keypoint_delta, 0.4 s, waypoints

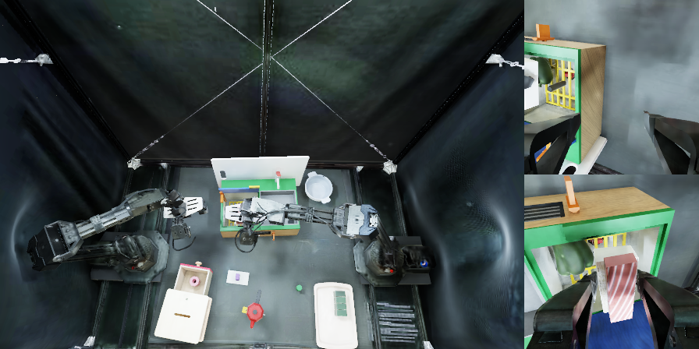R -63 1098 353, -29 95 12, -96 -28 -4, 36. L -218 1071 356, 34 94 4, -93 34 -11, 62. Camera 1239, 2 90 44, 100 -2 0

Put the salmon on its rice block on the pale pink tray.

R605500384466490494535510498 L593513512497501500505497501
